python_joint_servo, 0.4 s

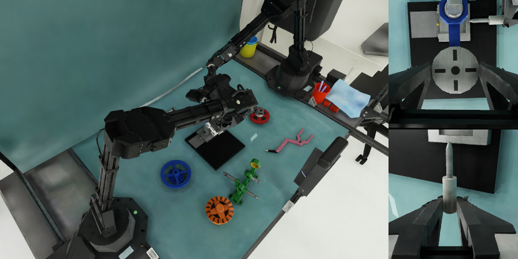R joints -23 20 19 34 60 -39, 59 -79 39, -47 14 -87, 88 -4 -48, 11. L joints -11 21 -6 25 78 -103, -7 12 139, 42 -5 -91, -9 -100 1, 48. Camera -332 450 824, 43 -42 -80, -69 -72 0
right.servo_j([-0.408, 0.354, 0.329, 0.599, 1.046, -0.683])
right.gripper.move(0.011)
left.servo_j([-0.199, 0.363, -0.107, 0.439, 1.370, -1.795])
left.gripper.move(0.048)

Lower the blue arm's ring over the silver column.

right.gripper.move(0.000)
left.servo_j([-0.196, 0.391, -0.087, 0.440, 1.335, -1.810])
left.gripper.move(0.033)
